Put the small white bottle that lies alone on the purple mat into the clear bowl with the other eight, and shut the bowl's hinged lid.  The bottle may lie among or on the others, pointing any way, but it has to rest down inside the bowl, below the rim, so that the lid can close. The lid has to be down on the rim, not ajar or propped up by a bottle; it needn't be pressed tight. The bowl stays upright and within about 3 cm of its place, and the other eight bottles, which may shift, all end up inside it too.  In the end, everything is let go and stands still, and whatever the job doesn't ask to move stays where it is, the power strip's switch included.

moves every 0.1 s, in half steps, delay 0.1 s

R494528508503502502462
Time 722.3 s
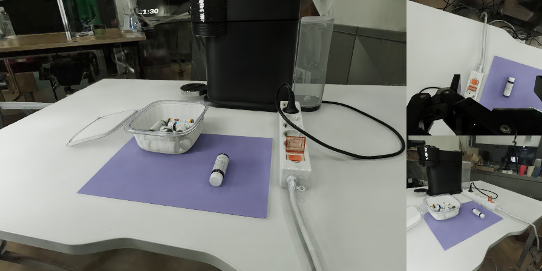C527 R518482335516596475401516496089e443392253

R488558516505506503462
R484584526509508504463
R485578524509508504473
R481582526509510504483
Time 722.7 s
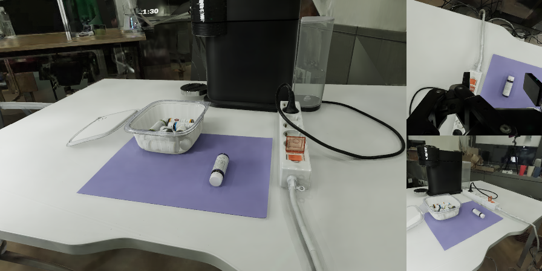C527 R517489336515596476401515497063e444392255

R480582528512510504492
R478588531514512505500
R481572526512510504500
R480576528511510505500
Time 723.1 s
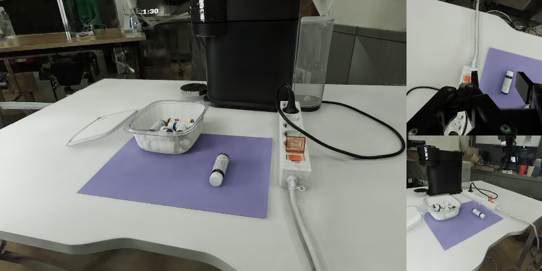C527 R515500339513597479401513501050e446392259

R479580529514512505500
R477590533514512505500
R480574525512510504500
R479576527511510505500
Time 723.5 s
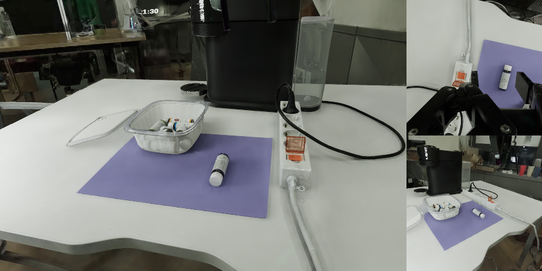C527 R513513342510598483401511505050e448393264

R479578529511512505500
R478588534514512505500
R483572527510510503500
R481576526509512504500
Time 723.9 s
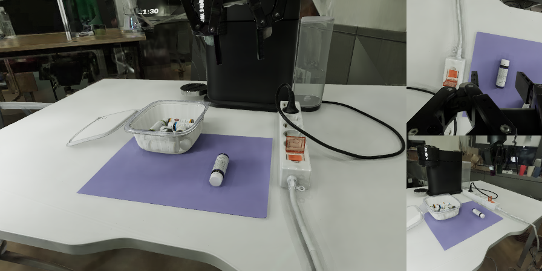C527 R511523345507599486401509509050e450395269

R480580528511512505500
R477588533514512505500
R481572526510510503500
R481576526510510503500
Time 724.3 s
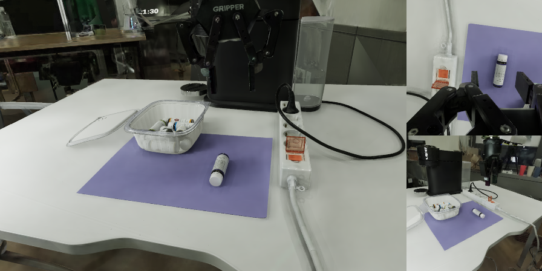C527 R509535349505599490401506513050e453397276

R481580530512512504500
R480584532512512504500
R481572526509510504500
R485566524509510504500
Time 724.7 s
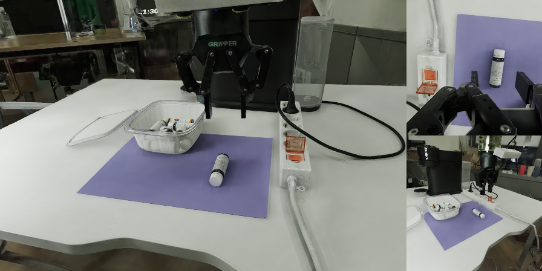C527 R506547352503600494402504517050e456401285

R489556522508510503500
R494548523508508503500
R495542521508506503500
R499536522508506503500
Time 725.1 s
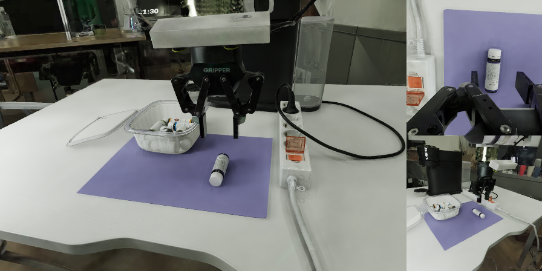C527 R503555354501600496402502521050e458405290

R500528520507504500500
R504524518507504500500
R503522517506504502500
R503520517506504502500
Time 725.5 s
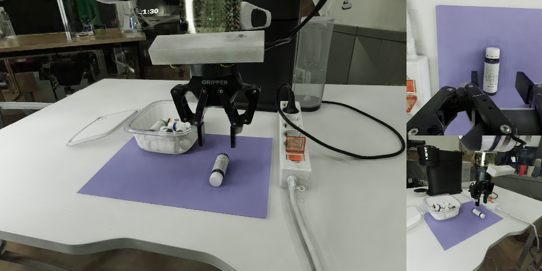C527 R503559355501600497403501522050e459407293

R502520518506504502500
R503516517506502502500
R504512515
R506506512
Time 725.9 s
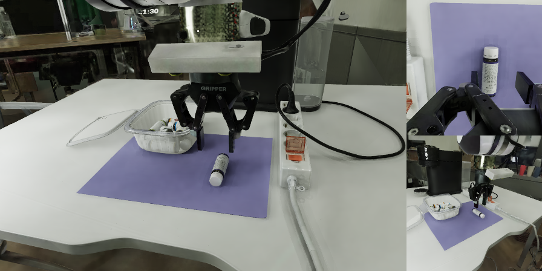C527 R502561355500600498403501524050e460408294

R506504512
R506502512
R505502511
R504502508
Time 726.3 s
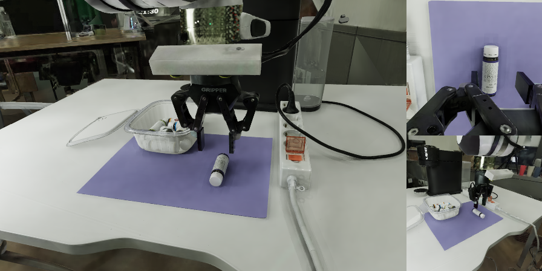C527 R502561356500600499403500524050e460408295

R504502505
hold
hold
hold
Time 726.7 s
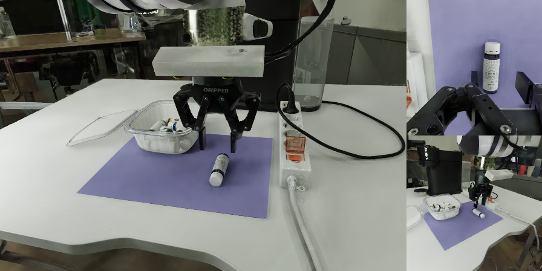C527 R503562357500600500403500524050e461409295

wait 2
R500516500
R500532500
R500532500
R502538501
R503536502
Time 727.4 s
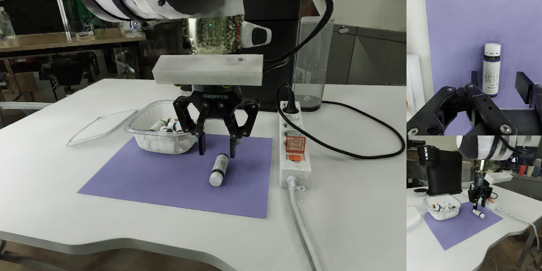C527 R503565357500600500403500524050e462410297

R503534502
R503526502
R503522502
R502520504
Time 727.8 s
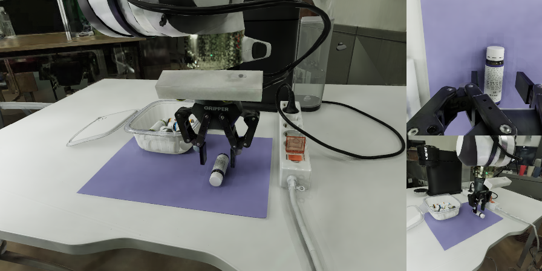C527 R503570357500600500403500524050e464413300

R502518504
R500520503
R502520501
R502518501
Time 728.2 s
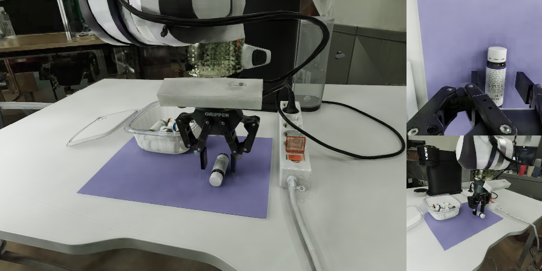C527 R503572357500600500403500524050e465415301

R502512501
R502506501
hold
hold
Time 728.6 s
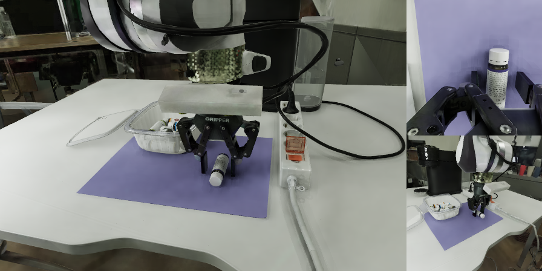C527 R503574357500600500403500524050e465416302

hold
R500500500500498500460
R500500500500498500460
R500500500500498500460
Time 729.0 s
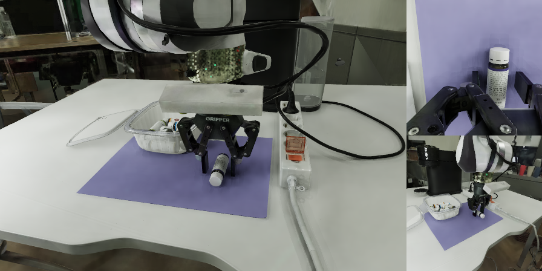C527 R503574357500600500403500523044e466416302

R500500500500500500462
R500500500500500500471
R500500500500500500479
R500500500500500500479
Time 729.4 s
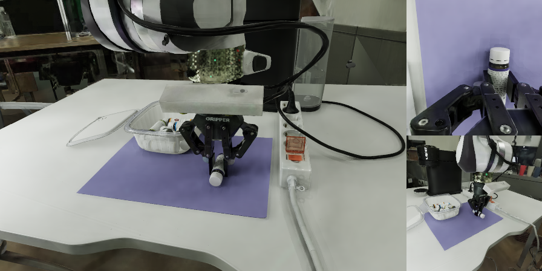C527 R503574358500600500403500523022e465416302

R500500500500500500479
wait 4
R499464502
R497428505
R493394507500502500490
R488368503
R466370520494508501490
R447384536494512501490
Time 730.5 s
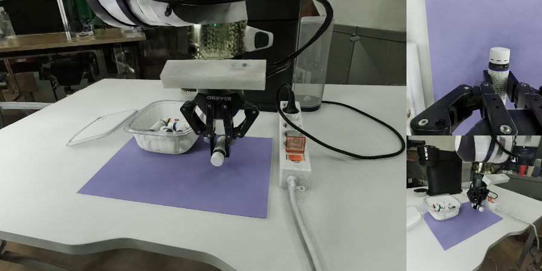C527 R504564362500600503403499523022e463412298

R432422550493514500490
R431456559493514500490
R439480557491514499490
R448494559491514499490
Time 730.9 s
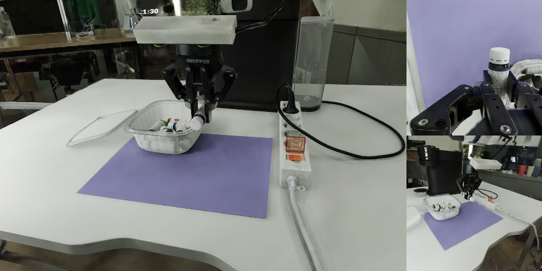C527 R495552372499600504404498528022e457407294

R454500565490514497490
R457504567490514497490
R454504571491514496490
R454504571491512496490
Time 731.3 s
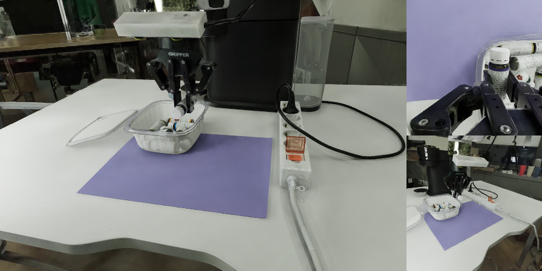C527 R486552382498600504406497534022e454409298

R458504566491512496490
R471504548491510496490
R479502539491510496490
R484502533491508496490
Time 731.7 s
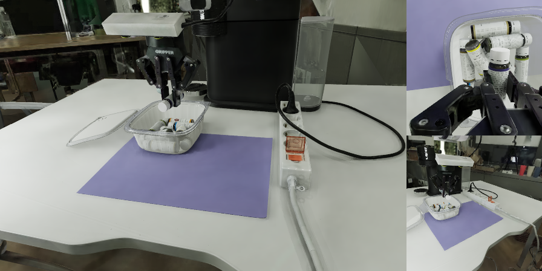C527 R479552393498600504407497538022e451413304

R485500528491508496490
R485500524491508496490
R487500518491506496490
R490498515491506496490
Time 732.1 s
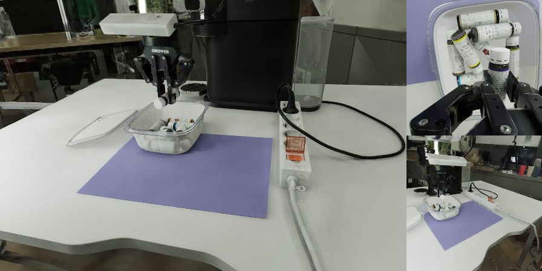C527 R476553398498600503409497540022e450415307

R492498511492506494490
R491498509492506494490
R491498509492506494490
R494498505491504496490
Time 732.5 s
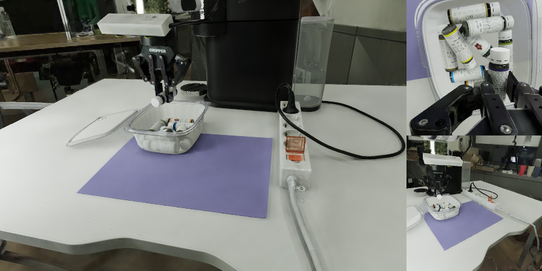C527 R474553401498600503409497542022e450417308

R497498500491504496490
R501498496492504494490
R502498494492504494490
R501496491492504494490
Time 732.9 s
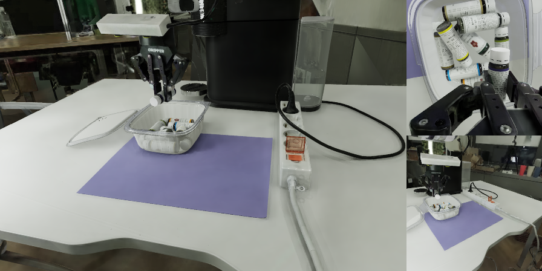C527 R474553403498600503409497542022e450417309

R501496491492502494490
R502496494493502495490
R503496495
R502498497
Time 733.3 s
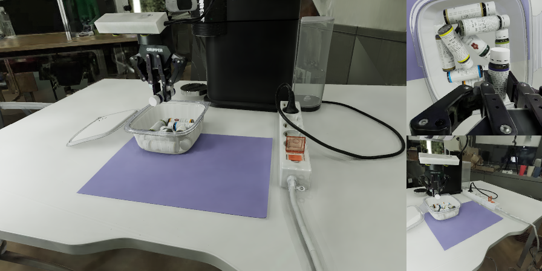C527 R473553402500600500410500543022e449417309

R502500497
hold
hold
hold
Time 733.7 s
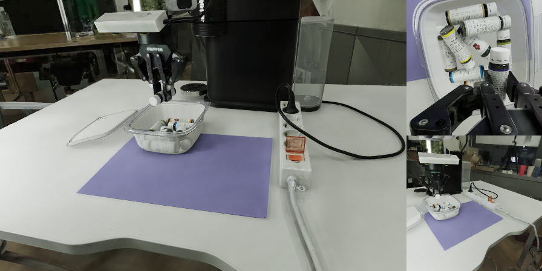C527 R474552402500600500410500543022e449418309

hold
R500520500
R500540500
R499556502
R498558506
R500554514
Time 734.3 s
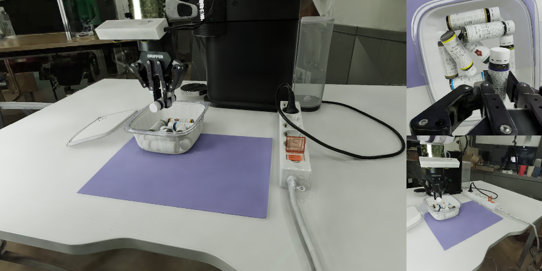C527 R474557400500600497410501543022e449419311

R500536517507500500490
R499528519507500500490
R497522518507500500490
R497520518507500500490
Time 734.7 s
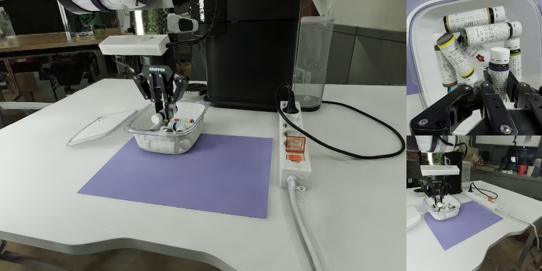C527 R474563400500600497410502543022e449423314

R497522518507500500490
R497522515507502500490
R497524515506502502490
R497520515506502502490
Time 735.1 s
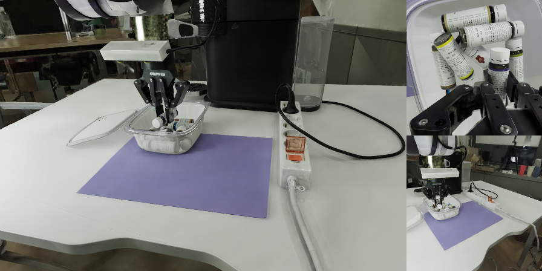C527 R474566400501600496410502543022e449424315

R498514516509502501490
R497508518509502501490
R497504515509502501490
R495502514508502503490
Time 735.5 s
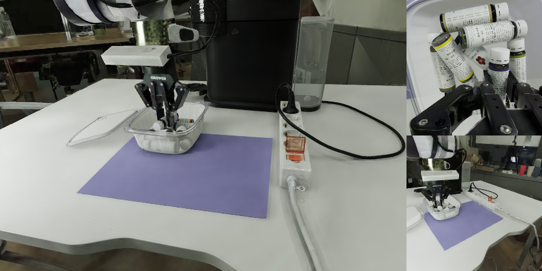C527 R474568400501600497410502543022e450426316

R495502514508502503490
R496502509506502502490
R497502505
hold
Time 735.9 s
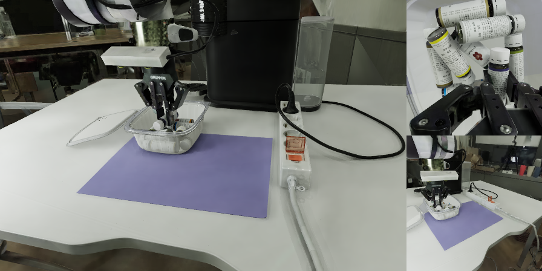C527 R474568402501600499410501543022e450426316

hold
hold
R498500496
R498500496
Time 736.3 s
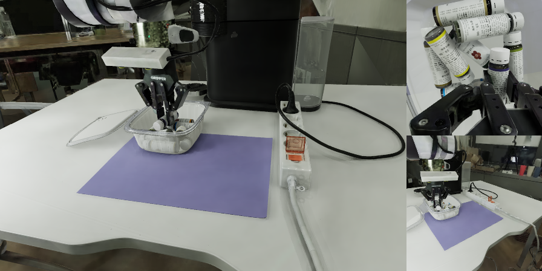C527 R474568402500600500410500545022e450426316

R498500496
hold
hold
hold
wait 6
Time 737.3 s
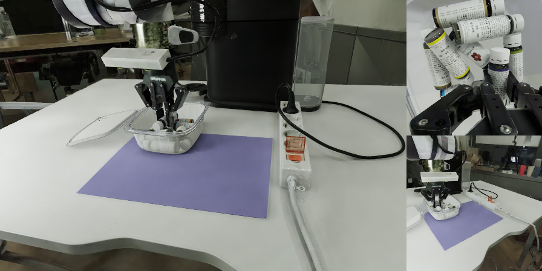C527 R473568402500600500410500544022e450426316

hold
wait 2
R501496498500500500516
R501496498500500500516
R501496498500500500516
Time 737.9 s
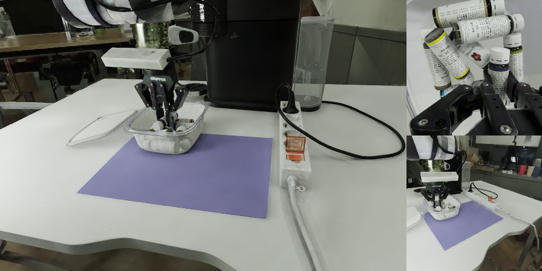C527 R473568402500600500410500544025e450426316

R501498498500500500509
hold
hold
hold
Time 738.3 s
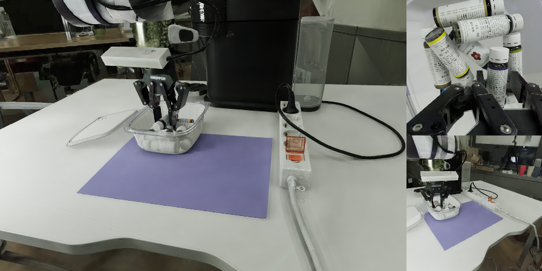C527 R473568402500600500410500544038e450425315

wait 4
R499460502502510511500
R497422500505520523500
R489402495507528535500
R480396480505530541500
R464418464503530544500
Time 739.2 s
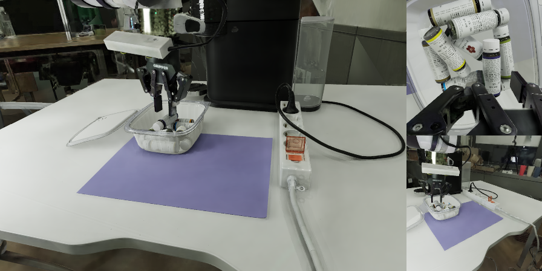C527 R474560403490599505416489553038e453422312

R450442457503532544500
R439468451503532544500
R433482450505532545500
R431490448509532543500
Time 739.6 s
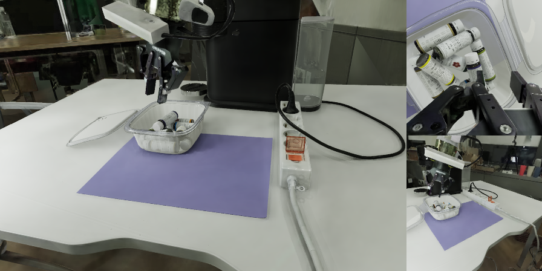C527 R468551399470595513431469566038e458415304

R433492450513532541500
R436494452519532536500
R436498452525532530500
R438504453531530525500
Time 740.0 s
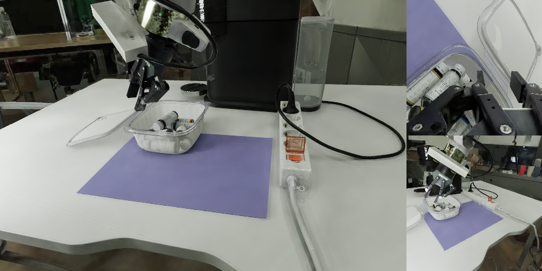C527 R458551392454584527452451572038e461412299

R438508453535528520500
R457502467525520513500
R463502476526516509500
R469498488527516507500
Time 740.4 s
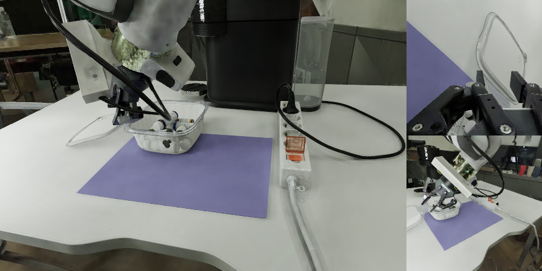C527 R450554384451574546468436569038e464410295

R467498494527516507500
R476496500521510505500
R475494507521508508500
R475490514522506511500
